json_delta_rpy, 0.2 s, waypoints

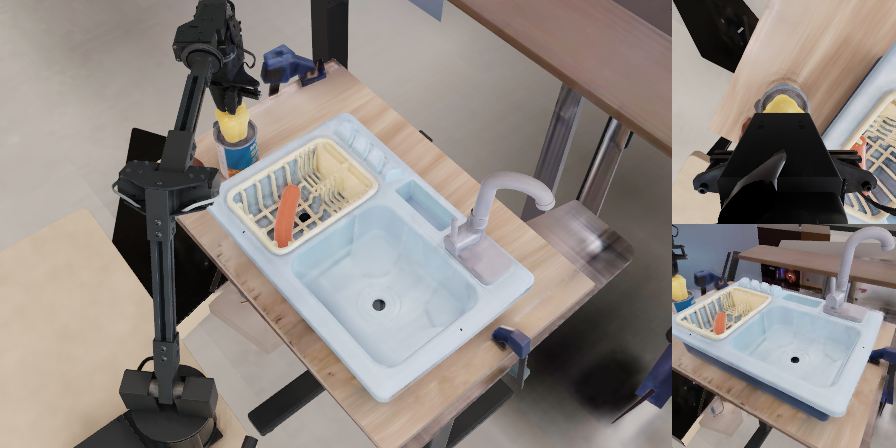R 300 286 118, 1 1 -100, 50 -86 0, 3. Camera -91 -423 943, 37 44 -82, 77 -64 0

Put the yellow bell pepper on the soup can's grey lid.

{"arm": {"position": {"x": 0.3, "y": -0.1, "z": 4.4}, "rotation": {"roll": -0.3, "pitch": 0.4, "yaw": 0.0}, "grip": 0.54}}
